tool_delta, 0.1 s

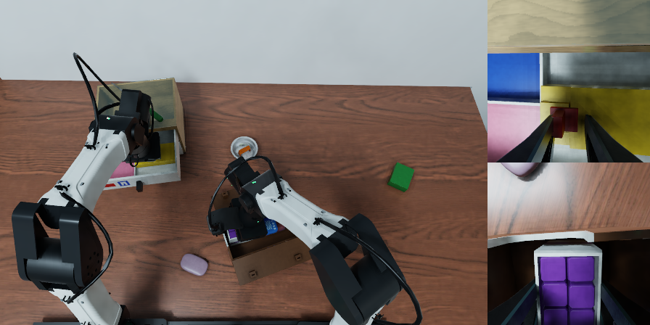R -17 822 228, -28 96 -10, -28 2 96, 44. L -271 750 415, -15 93 32, 98 11 14, 27. Camera 879, -1 89 46, 100 1 0

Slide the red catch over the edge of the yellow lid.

R510501464499501500456 L499506500497500500501
